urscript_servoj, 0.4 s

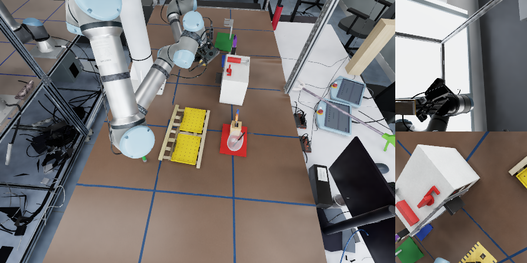R joints 51 -75 133 -78 131 -241, 391 -210 369, 12 50 -85, -70 -57 -44, 8. L joints -23 -131 -70 -235 -84 -108, 371 10 383, 18 -83 53, -3 53 85, 74. Camera 422 -1125 1014, -3 57 -82, 100 8 1
servoj([0.8862, -1.3049, 2.3151, -1.3580, 2.2819, -4.2093]) # right
rq_move(231) # right
servoj([-0.3948, -2.2941, -1.2136, -4.1030, -1.4652, -1.8838]) # left
rq_move(39) # left

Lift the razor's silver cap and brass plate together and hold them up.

servoj([0.8973, -1.0758, 2.2130, -1.2416, 2.3636, -4.0408]) # right
rq_move(255) # right
servoj([-0.3933, -2.2955, -1.2121, -4.1056, -1.4654, -1.8868]) # left
rq_move(40) # left
